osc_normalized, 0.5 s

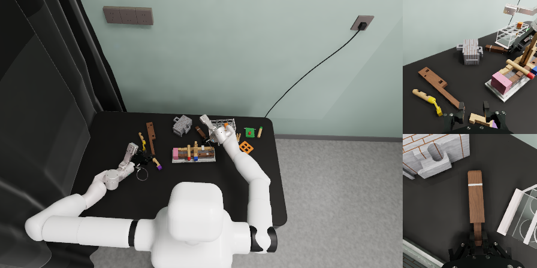R 638 -54 17, 41 29 -87, 59 -81 0, 12. L 454 274 143, 78 -46 -43, -51 -86 0, 33. Camera -137 -11 1309, 53 0 -85, 3 -100 3

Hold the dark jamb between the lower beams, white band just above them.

[-0.122, 0.013, 0.327, 0.109, 0.032, -0.107, 1.00, 0.000, 0.000, 0.000, 0.000, 0.000, 0.000, 0.06]
